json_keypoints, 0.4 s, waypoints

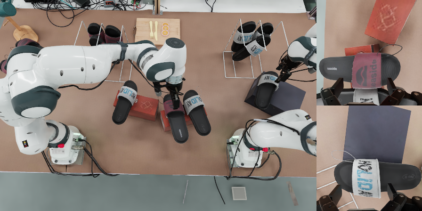R 330 -673 201, -14 5 -99, -93 35 15, 89. L 157 -90 235, -27 -6 -96, 95 15 -28, 89. Camera -167 -11 1108, 33 0 -95, 1 -100 1
{"right": {"points": [347.3, -678.6, 319.6, 380.8, -692.1, 192.8, 279.4, -654.2, 209.2]}, "left": {"points": [189.1, -83.3, 350.8, 208.4, -81.8, 220.4, 104.8, -98.2, 250.5]}}

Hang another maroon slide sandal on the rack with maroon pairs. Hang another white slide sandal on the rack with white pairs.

{"right": {"points": [345.0, -678.5, 303.4, 379.3, -692.4, 176.8, 277.9, -653.9, 192.5]}, "left": {"points": [185.9, -84.4, 332.5, 205.3, -82.3, 202.0, 101.1, -97.7, 232.3]}}
